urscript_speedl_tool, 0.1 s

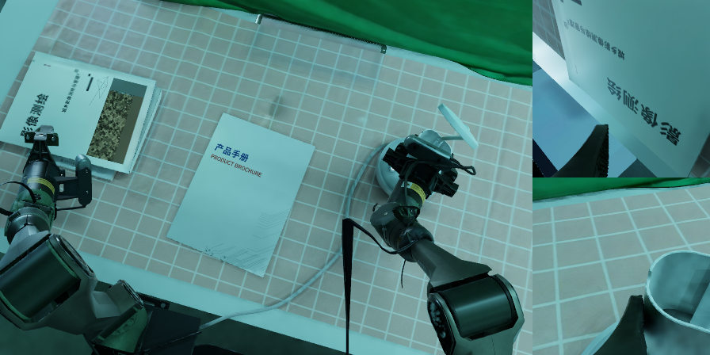R 323 962 366, 48 42 77, 85 -1 -52, 70. L -422 946 355, -22 61 77, -19 74 -64, 95. Camera 1032, 0 95 31, 100 0 0

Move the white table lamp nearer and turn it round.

speedl(in_tool([0.006, -0.021, 0.008, 0.65, 0.05, -0.34]), a=5) # right
rq_move(120) # right
speedl(in_tool([0.000, 0.000, 0.000, 0.00, 0.00, 0.00]), a=5) # left
rq_move(9) # left
